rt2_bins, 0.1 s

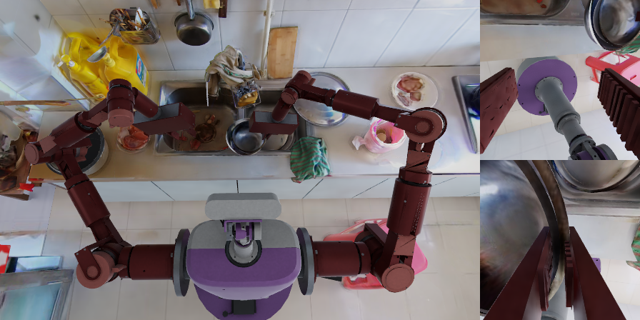R 457 -95 183, -1 17 -99, -1 -99 -17, 7. L 396 188 356, 0 -34 -94, -2 -94 34, 56. Camera 12 2 1221, 32 0 -95, -2 -100 -1

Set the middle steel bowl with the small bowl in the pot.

0 120 141 139 130 127 129 255 128 128 128 128 128 128 100
